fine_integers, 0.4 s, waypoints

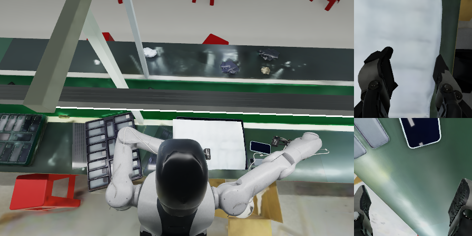R 305 -733 164, 4 8 -100, 91 -42 0, 105. L 214 -155 161, 3 -55 -84, -100 -6 0, 49. Camera 54 9 1323, 37 0 -93, 3 -100 1
30534,-73277,16427,-26072,-16576,-1147,10548,21373,-15475,16094,19546,-18388,5796,4936

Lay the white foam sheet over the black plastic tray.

30528,-73267,16426,-26062,-16583,-1161,10568,22122,-12575,17049,19625,-18217,5951,4970
